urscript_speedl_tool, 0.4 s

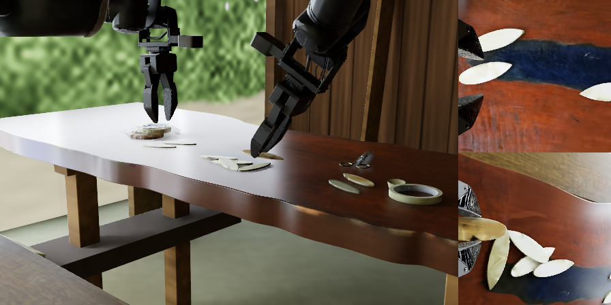R 63 247 1118, -43 85 31, 55 -3 84, 29. L -172 221 1394, 3 100 -3, -56 0 -83, 43. Camera 300, 0 22 98, 100 0 0

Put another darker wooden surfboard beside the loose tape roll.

speedl(in_tool([-0.343, -0.066, -0.158, -0.62, -0.09, 1.11]), a=5) # right
rq_move(191) # right
speedl(in_tool([0.000, 0.000, 0.000, 0.00, 0.00, 0.00]), a=5) # left
rq_move(135) # left
